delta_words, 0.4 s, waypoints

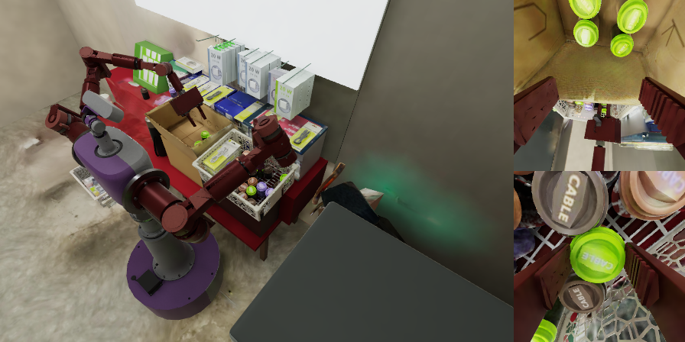R 15 1043 930, 6 100 7, -9 -7 99, 44. L -307 909 1134, 44 83 -34, 58 3 82, 70. Camera 1137, 0 76 65, 100 0 0

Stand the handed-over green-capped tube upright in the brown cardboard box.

R right 0 close 9 L left 28 up 78 near 41 tipaway 5 cw 4 tipleft 4 close 1
